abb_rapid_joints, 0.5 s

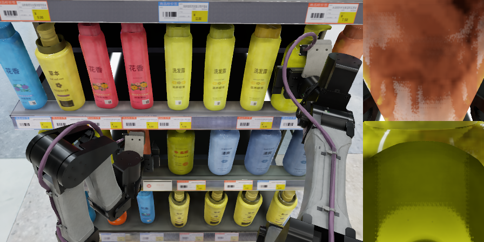R joints -21 56 59 -15 -21 -5, 340 -296 387, 98 1 -20, 1 -100 0, 90. L joints -34 99 8 79 -30 -6, 323 114 120, 98 -6 -17, -6 -100 0, 84. Camera -247 -8 810, 69 -1 -72, 0 -100 1
T_ROB_R: MoveAbsJ [-21.2,56.3,58.5,-14.9,-21.0,-4.7], vmax, fine, tool0;
T_ROB_R: g_MoveTo 89.6;
T_ROB_L: MoveAbsJ [-33.8,98.8,8.1,79.2,-29.8,-5.9], vmax, fine, tool0;
T_ROB_L: g_MoveTo 84.0;

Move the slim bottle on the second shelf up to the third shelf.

T_ROB_R: MoveAbsJ [-21.3,56.0,58.6,-14.9,-20.9,-4.7], vmax, fine, tool0;
T_ROB_L: MoveAbsJ [-33.7,99.1,8.1,79.5,-29.8,-5.9], vmax, fine, tool0;
T_ROB_L: g_MoveTo 80.1;
